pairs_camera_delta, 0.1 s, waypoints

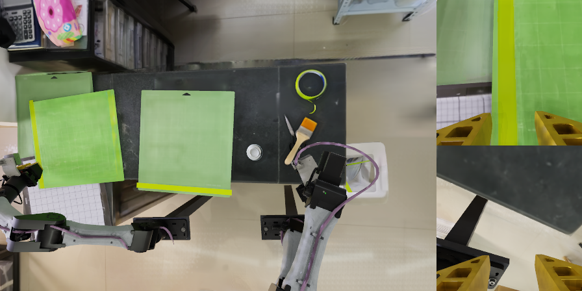R 287 128 924, 22 7 97, 87 -46 -16, 36. L -692 75 1172, 9 -58 81, 96 -15 -22, 33. Camera 1055, -20 2 -98

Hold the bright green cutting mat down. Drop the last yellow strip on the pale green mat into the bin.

R: position x=-84 y=+2 z=+18 rotation rx=+3.0 ry=-6.1 rz=-14.1 grip=-3 | L: position x=+0 y=+0 z=+0 rotation rx=+0.1 ry=-0.1 rz=+0.1 grip=-1
